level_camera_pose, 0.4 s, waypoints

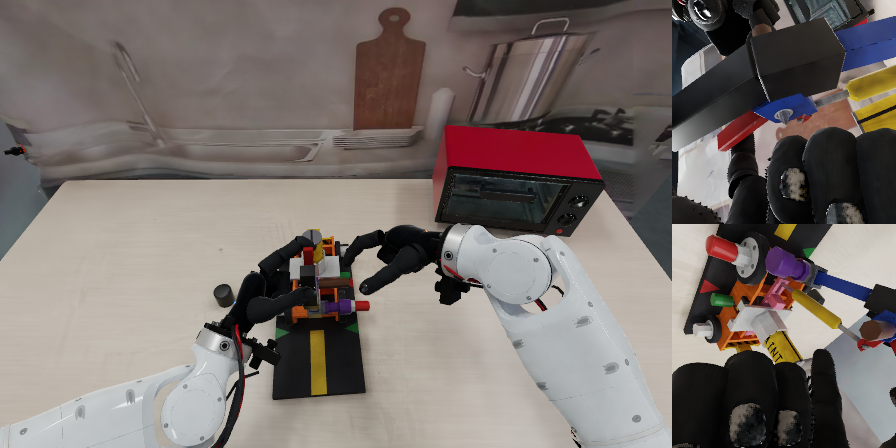R 36 494 338, -80 40 -44, 32 -34 -89, 58, tips -28 -116 198, -19 -198 197, -4 -127 90, 6 -125 86, 10 -127 69. L -43 454 317, 97 -25 3, -3 -1 100, 62, tips -49 119 192, -40 194 188, -11 134 94, -1 132 79, 10 126 67. Camera 699, -1 73 68, 100 2 0
R509624334420540456532466411058t500500500i500500500m500500500r500500500l500500500 L489614329597475503497499600062t500500500i500500500m500500500r500500500l500500500

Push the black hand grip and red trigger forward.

R509624334420540456531466411060 L481615329597475502497499600064t501501500i501499500
